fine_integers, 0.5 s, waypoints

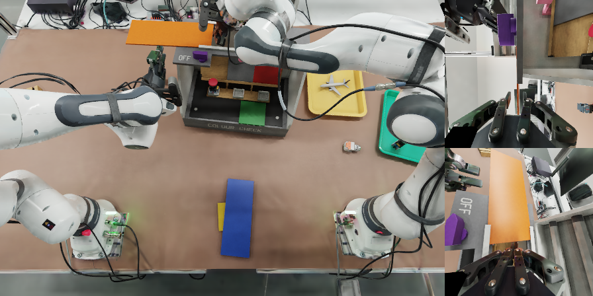R 589 43 369, 40 31 -86, 92 -13 38, 0. L 511 234 362, 99 -13 0, 0 0 -100, 30. Camera -88 16 1042, 35 1 -94, 0 -100 -1
58871,4257,36897,21767,20436,8089,14,51148,23406,36167,-11483,13031,-13007,3018

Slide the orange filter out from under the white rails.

58729,4724,37250,21706,20666,8090,22,51084,23467,36238,-11562,13017,-13014,3006
